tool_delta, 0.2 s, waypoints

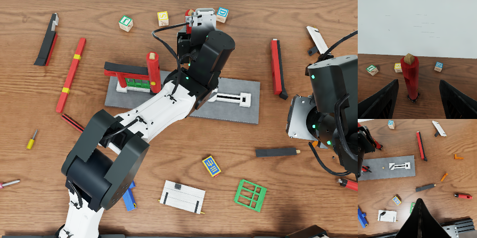R 237 555 214, 8 85 52, 99 0 -15, 0. L 58 707 486, -4 35 94, 100 1 4, 61. Camera 885, 1 94 33, 100 -1 0

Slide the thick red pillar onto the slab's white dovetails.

R500500500500500500500 L443497516515504496501
